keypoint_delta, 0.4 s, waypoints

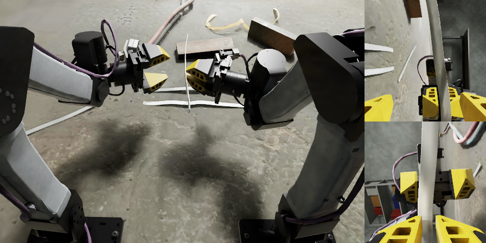R 15 391 416, -95 -4 31, -6 100 -5, 13. L -53 406 453, 92 15 36, 15 -99 3, 64. Camera 564, -1 82 57, 100 1 0

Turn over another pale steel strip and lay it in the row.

R499494504499506496500481499 L514488511494465495519476485
